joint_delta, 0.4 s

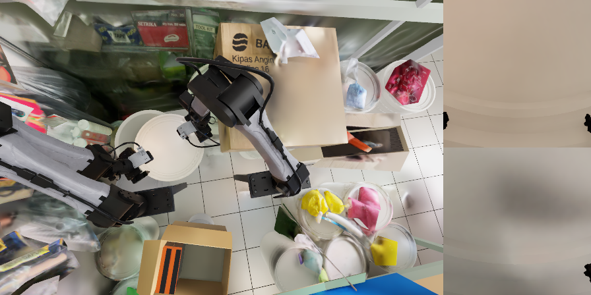R joints 38 150 73 -10 -13 -76, 269 29 -210, -10 19 -98, 91 41 -1, 93. L joints 40 145 27 24 14 105, 150 293 -204, 12 -25 -96, -90 -43 0, 93. Camera 57 1 564, 15 -10 -98, -15 -99 7

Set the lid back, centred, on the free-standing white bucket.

R516498510509441490494 L501506496484563501494
